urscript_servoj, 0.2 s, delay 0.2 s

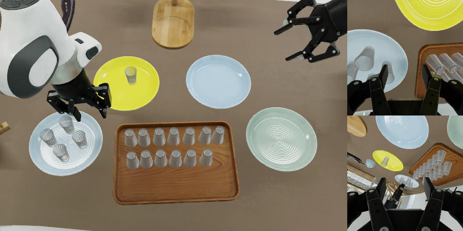R joints 15 -1 -15 -118 47 106 39, 524 -225 237, -6 71 -71, -84 -41 -34, 62. L joints -46 -13 19 -145 -10 134 -23, 392 211 90, -9 -18 -98, 12 -98 17, 62. Camera -16 3 850, 49 1 -87, 6 -100 2
servoj([0.2654, -0.0121, -0.2534, -2.0592, 0.8216, 1.8583, 0.6798]) # right
rq_move(75) # right
servoj([-0.7980, -0.2223, 0.3320, -2.5319, -0.1730, 2.3307, -0.4018]) # left
rq_move(75) # left

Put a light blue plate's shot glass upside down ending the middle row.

servoj([-0.7925, -0.2809, 0.3543, -2.5896, -0.1609, 2.3333, -0.3066]) # left
